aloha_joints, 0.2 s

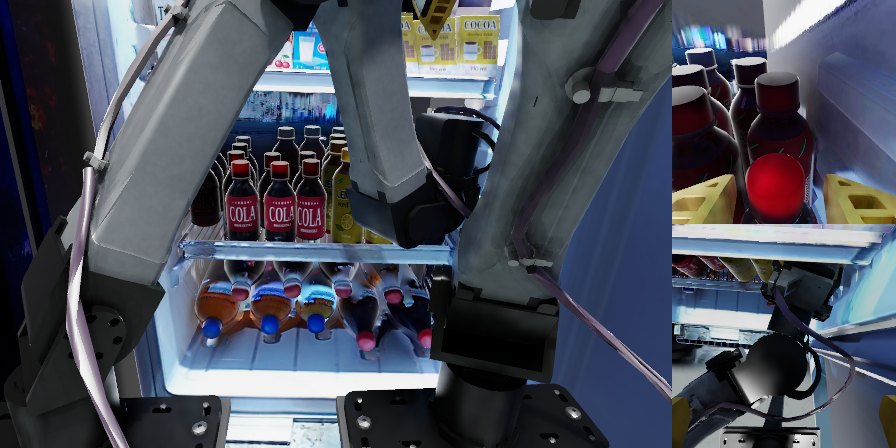R joints -21 62 90 -92 -11 -19, 187 -188 303, 47 3 -88, 2 -100 -2, 93. L joints -59 123 53 65 -39 -2, 355 -226 111, 94 -32 -6, -32 -95 -1, 41. Camera -247 -2 280, 92 -11 -38, -10 -99 5
[-1.021, 2.146, 0.931, 1.140, -0.687, -0.038, 0.44, -0.366, 1.089, 1.578, -1.605, -0.191, -0.327, 1.00]

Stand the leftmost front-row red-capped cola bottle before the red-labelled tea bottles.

[-1.038, 2.131, 0.897, 1.171, -0.720, -0.027, 0.45, -0.366, 1.089, 1.578, -1.605, -0.191, -0.327, 1.00]
